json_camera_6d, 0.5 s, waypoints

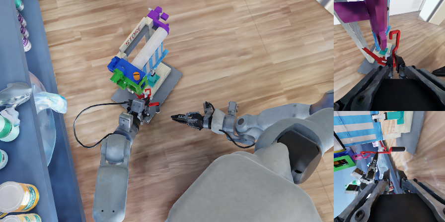R 29 28 1285, -92 -10 37, 28 48 83, 18. L -74 -49 1285, 31 -59 75, 94 28 -17, 7. Camera 1433, 0 -27 -96
{"right": {"position": [0.029, 0.028, 1.285], "rotation": [0.265, -0.870, 0.415, 0.281, 0.481, 0.831], "gripper": 0.018}, "left": {"position": [-0.074, -0.049, 1.285], "rotation": [0.109, -0.758, -0.643, 0.943, 0.283, -0.173], "gripper": 0.007}}

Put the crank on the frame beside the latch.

{"right": {"position": [0.029, 0.028, 1.285], "rotation": [0.266, -0.870, 0.415, 0.280, 0.481, 0.831], "gripper": 0.019}, "left": {"position": [-0.078, -0.049, 1.288], "rotation": [0.115, -0.763, -0.637, 0.943, 0.285, -0.170], "gripper": 0.000}}
